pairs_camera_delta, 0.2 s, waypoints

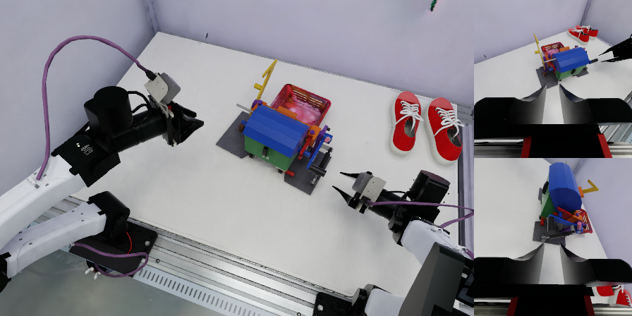R 255 58 784, -75 -44 49, 48 -87 -4, 35. L -94 -91 723, 80 -41 44, 59 67 -45, 28. Camera 800, 1 -53 -85

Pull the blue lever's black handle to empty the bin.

R: position x=-6 y=-2 z=-4 rotation rx=+0.3 ry=-1.6 rz=-1.0 grip=+1 | L: position x=+0 y=-1 z=-11 rotation rx=+2.1 ry=+6.2 rz=+7.6 grip=-1
